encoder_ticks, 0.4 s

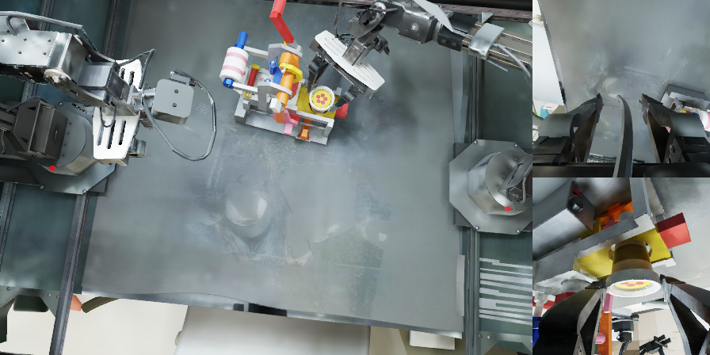R joints -34 12 12 33 66 82, 128 -66 119, -39 32 -86, -63 -77 0, 50. L joints -1 -27 17 -7 88 -6, -31 228 276, -13 -19 -97, 99 4 -14, 42. Camera -196 22 919, 19 1 -98, 9 -100 1
1657,2182,2184,2429,2797,2984,50,2038,1737,2244,1967,3054,1985,42

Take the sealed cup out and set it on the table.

1684,2106,2184,2360,2814,3039,9,2124,1896,2053,1841,3114,2011,52
